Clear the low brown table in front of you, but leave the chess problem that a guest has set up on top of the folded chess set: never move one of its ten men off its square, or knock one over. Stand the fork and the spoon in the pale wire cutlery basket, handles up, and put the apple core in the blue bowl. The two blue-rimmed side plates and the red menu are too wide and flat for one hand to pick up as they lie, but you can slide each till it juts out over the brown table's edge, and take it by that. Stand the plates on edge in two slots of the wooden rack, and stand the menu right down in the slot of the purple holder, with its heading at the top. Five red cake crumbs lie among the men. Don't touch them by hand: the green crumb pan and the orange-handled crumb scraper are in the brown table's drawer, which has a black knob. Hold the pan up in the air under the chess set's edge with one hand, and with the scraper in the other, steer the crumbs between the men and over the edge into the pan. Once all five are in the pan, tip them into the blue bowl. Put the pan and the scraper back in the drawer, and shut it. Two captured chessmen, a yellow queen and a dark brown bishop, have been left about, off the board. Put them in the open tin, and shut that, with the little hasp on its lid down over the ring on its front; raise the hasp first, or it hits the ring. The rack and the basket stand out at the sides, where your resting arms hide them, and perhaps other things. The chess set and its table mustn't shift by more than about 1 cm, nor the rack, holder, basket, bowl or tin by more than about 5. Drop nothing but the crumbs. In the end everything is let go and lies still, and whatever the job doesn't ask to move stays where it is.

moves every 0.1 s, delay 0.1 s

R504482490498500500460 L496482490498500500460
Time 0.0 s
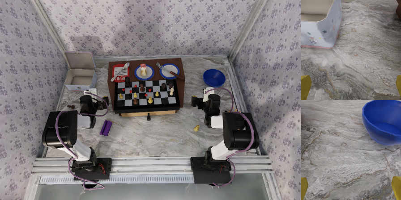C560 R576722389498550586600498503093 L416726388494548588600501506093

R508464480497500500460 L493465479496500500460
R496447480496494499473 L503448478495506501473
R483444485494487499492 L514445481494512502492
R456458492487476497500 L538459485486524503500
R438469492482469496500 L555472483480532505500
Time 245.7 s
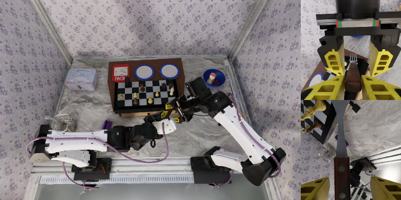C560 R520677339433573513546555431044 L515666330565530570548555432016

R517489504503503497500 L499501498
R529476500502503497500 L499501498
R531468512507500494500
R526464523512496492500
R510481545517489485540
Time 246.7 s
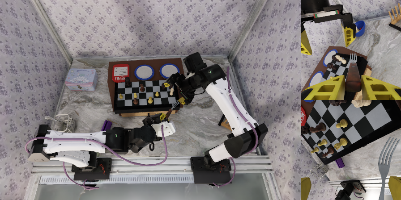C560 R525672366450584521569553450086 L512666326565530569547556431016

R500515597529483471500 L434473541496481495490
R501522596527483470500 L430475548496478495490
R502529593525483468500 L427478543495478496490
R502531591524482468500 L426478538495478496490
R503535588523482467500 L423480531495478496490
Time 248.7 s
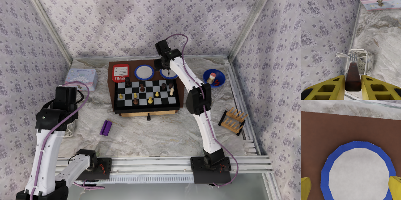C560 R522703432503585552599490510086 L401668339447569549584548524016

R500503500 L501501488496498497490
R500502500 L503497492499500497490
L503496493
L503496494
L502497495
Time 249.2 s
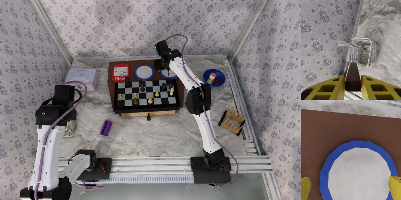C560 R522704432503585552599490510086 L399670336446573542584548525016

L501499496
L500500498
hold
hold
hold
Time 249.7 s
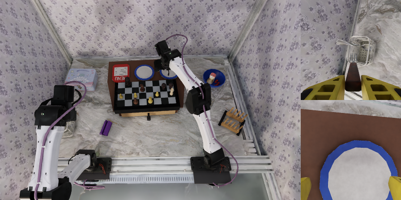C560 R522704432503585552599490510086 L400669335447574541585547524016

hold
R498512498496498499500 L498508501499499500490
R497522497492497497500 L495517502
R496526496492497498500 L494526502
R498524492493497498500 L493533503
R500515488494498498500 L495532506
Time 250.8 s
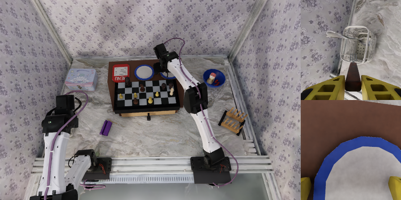C560 R521712433505588548599488511086 L397685333447576538585547525016

R498498493498498500500 L495523509502502501490
R498498493 L495522508
R498498493 L496522508
R498498494 L495522507
R499498495 L496516507
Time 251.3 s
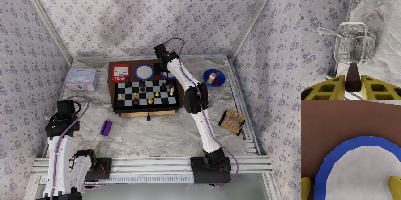C560 R521712433505588548599488512086 L395693333447576539585547525016

R501498495 L497512506
R501498496 L499510504
R502498496 L499510504
R502498498 L499510504
R502498499 L499510504
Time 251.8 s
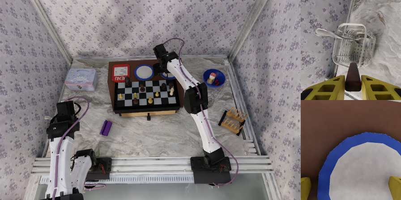C560 R520713432504589546598488514086 L395694333447574540584547526016

R502498501 L499510502
R502498501 L500509500
R501498501 L501509497497500499490
R501498501 L502509496496500498490
R501498502 L502508496496500498490
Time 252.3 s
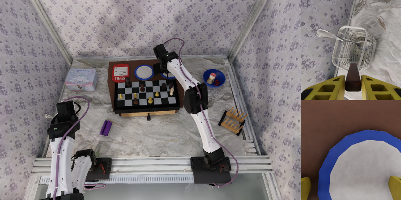C560 R520713431504589545598488514086 L394694335446572543584547527016

R501498502 L502508496496500498490
R501499502 L501508495496500499490
R501498502 L501508495496500499490
R501499502 L501508495496500499490
R501498502 L501508495496500499490
R501499502 L502508495496500499490
R501498502 L501508495496500499490
R501498502 L502508495496500499490
R501498502 L502508495496500499490
R501499502 L502508495496500499490
R501499502 L502508495495500498490
R501499502 L502508495495500498490
R501499501 L502508495496500498490
R501499501 L502508495495500499490
R504499503 L501505495496500496490
R507499504 L500502494496500494490
R511498504 L500498494497500492490
R514499504 L502495494497501490490
R519499505 L503494495497502490490
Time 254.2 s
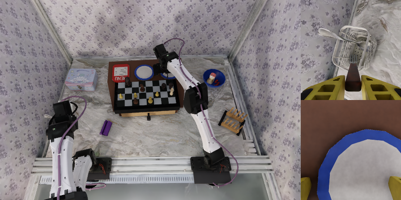C560 R521713431505589545598488514086 L392694335447573543585544530016

R521499507 L504493495498503491490
R519499508 L506496495497503493490
R517499508502499502500 L508499496498503494490
R516499508503499502500 L508502496497503495490
R516499508503498502500 L508504496497503495490
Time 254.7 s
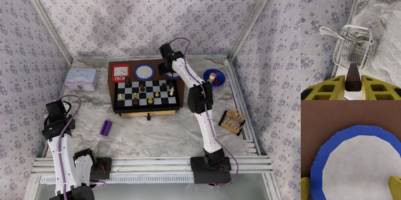C560 R529712431506589544598487513086 L390693335450575543586540530016

R516499508502498502500 L508504496497503495490
R516499509502498502500 L509504496497502495490
R516499508502498502500 L509505495497502495490
R516499507502498502500 L509504495497502495490
R516500506502498502500 L509504495497502495490
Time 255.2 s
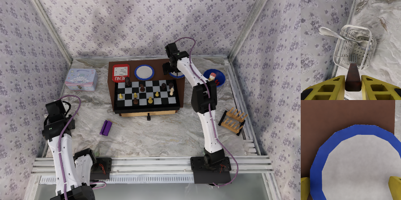C560 R536712432506589544598487513086 L390693335450576543587540530016

R516500507502498502500 L509505495497502495490
R511500507502498502500 L508504496498502495490
R505499506502498502500 L508504496498502496490
R500499506502498502500 L508503496498502496490
R498500505502498502500 L507504496498501496490
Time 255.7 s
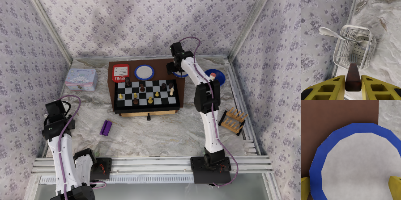C560 R541712433507589544598486513086 L391693335451576543587540530016

R498499505502498503500 L506504496498501496490
R498499505502498503500 L504504497498500497490
R499500504502499502500 L504504497
R499499503 L504504498
R499499502 L503504498
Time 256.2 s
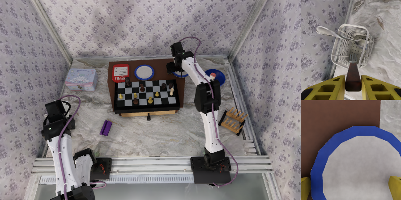C560 R541713434505589545598488514086 L392693334452577543588538529016

L502504497
L502504497
L502504498
L501504498
R493487498 L501501499499500499525
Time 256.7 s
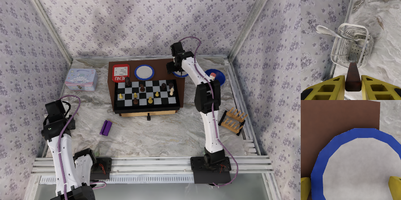C560 R540712434505589546598488514086 L392693334453577543588538529015

R486475497500500501500 L500499501499500499525
R487466504503503511466 L498497502500500500520
R491468511506507519466 L487487510505498507500
R495484511505509528482 L489471507507497510500
R498486516507511535500 L492459502508495512500
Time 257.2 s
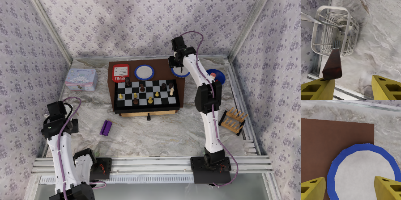C560 R538702437497586552599497511053 L397698330465586536593529522039

R502482520510512539500 L502446512510495513500
R500476523513511542500 L510441523512495514500
R497474521514508544500 L508434541515494511540
R496472519514506545500 L502429553519491509540
R499472513513503546500 L497424564523490506529
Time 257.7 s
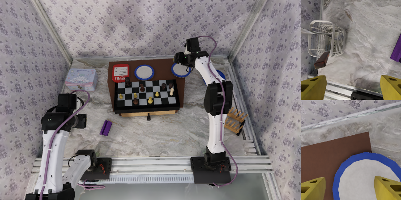C560 R544700440471574561592539497053 L409685334470587539595527514068

R503470509513501546500 L501424571525494504509
R506473498512497546500 L508429576524496503505
R508473491511495546500 L513436580523498501500
R511479476508490546500 L520448585520500500500
R512483465507487545500 L523457587518500499500
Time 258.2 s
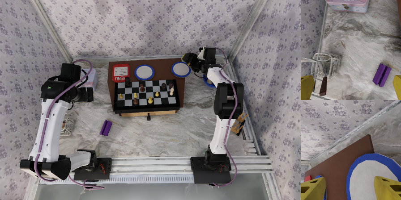C560 R553700438443546568559581495053 L416666358474585546596520517087

R513491450504484541500 L527467588517500498500
R512498440502481537500 L529477589515500498500
R505503452502483527500 L530491587513500499500
R499506469504486519500 L531499586512500500500
R492513489505489510500 L531510582511500501500
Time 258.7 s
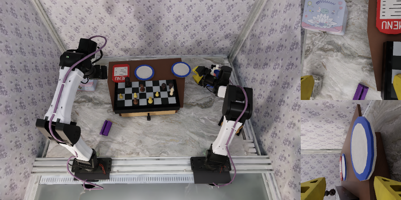C560 R563705420423516562517598495053 L430666385484588545599512513087

R489530499502491506500 L532516581511500501500
R490535500497494504500 L531524576510500502500
R492527500496496503500 L531529575511500502500
R493514500498496502500 L530535570510500503500
R493511500499496502500 L530539568510500503500
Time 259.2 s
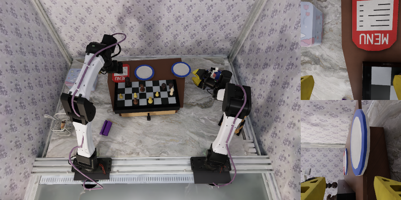C560 R562709419419510558512599500053 L444685404488593534599510508087

R492512500498497502500 L530543566511500503500
R493513500497497502500 L530548563510500504500
R494513500497498502500 L520527553513500504500
R494509500497498501500 L510506544516499504500
R496503501 L500487534517499504500
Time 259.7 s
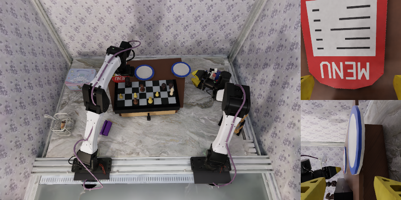C560 R561712419418509557510599499053 L456709416489596524599510504087

R498499501 L497478534519499504500
R500498502 L497478534519499504500
R501499502 L497479534519499504500
L497479533519499504500
L497481530517499504500
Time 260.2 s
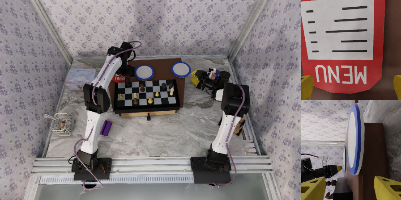C560 R561712419417509556510599500053 L456709417489596526599510505087

L497483525514499503500
L498485520512499502500
L500488515509500501500
L501492509505500501500
L501495503
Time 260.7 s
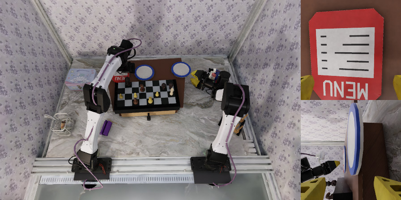C560 R561712419417509556510599498053 L456706423485592537599513508087

L501496501
L500502498
L500502498
L500502498
L500502498
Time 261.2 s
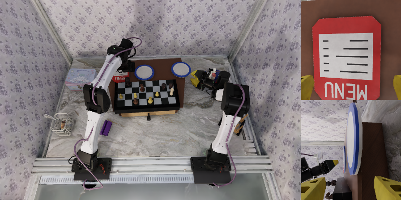C560 R561712419417509556510599498052 L456705424485591539599513508087

L500502498
L500502498
L500502498
L500502498
L500502498
L500502498
L500502498
R498499507 L498510494493500500500
R495499515 L496519490486499501500
R493500521 L498524493487499501500
R491505522 L498540491485499502500
R492509521496502501500 L497548480482499503500
R494510522495503502500 L499540483486499502500
